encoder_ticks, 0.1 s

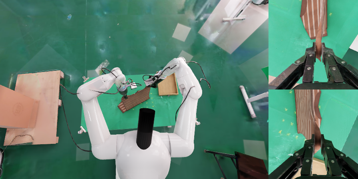R joints 129 -72 -75 39 -82 -95 -3, 480 -98 311, 3 33 -94, 90 41 17, 12. L joints -141 74 94 -76 76 92 -82, 388 112 310, 2 -5 -100, -91 -41 0, 12. Camera 30 54 1437, 35 -2 -94, -3 -100 1
3517,1234,1195,2489,1113,971,2018,12,449,2888,3112,1188,2907,3093,1111,12

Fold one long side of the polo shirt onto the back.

3544,1225,1156,2468,1154,971,2008,0,427,2892,3115,1203,2892,3101,1120,0
